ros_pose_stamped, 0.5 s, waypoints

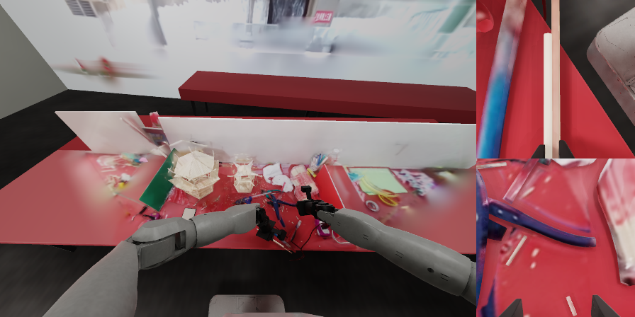R 532 -277 141, 56 7 -83, 12 -99 0, 38. L 400 -119 26, -28 -42 -86, -83 56 0, 7. Base. Camera 158 61 904, 68 0 -73, 0 -100 0
right_pose: {position: {x: 0.5318, y: -0.2775, z: 0.1406}, orientation: {x: -0.954, y: -0.057, z: -0.294, w: 0.019}}
right_gripper: {position: 0.0385}
left_pose: {position: {x: 0.4000, y: -0.1187, z: 0.0258}, orientation: {x: 0.453, y: -0.853, z: 0.124, w: 0.229}}
left_gripper: {position: 0.0075}
base: {forward: 0.0000, left: 0.0000, turn_left: 0.000}

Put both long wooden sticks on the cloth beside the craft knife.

right_pose: {position: {x: 0.5318, y: -0.2774, z: 0.1407}, orientation: {x: -0.954, y: -0.057, z: -0.294, w: 0.019}}
right_gripper: {position: 0.0395}
left_pose: {position: {x: 0.4013, y: -0.1187, z: 0.0223}, orientation: {x: 0.452, y: -0.854, z: 0.123, w: 0.226}}
left_gripper: {position: 0.0201}
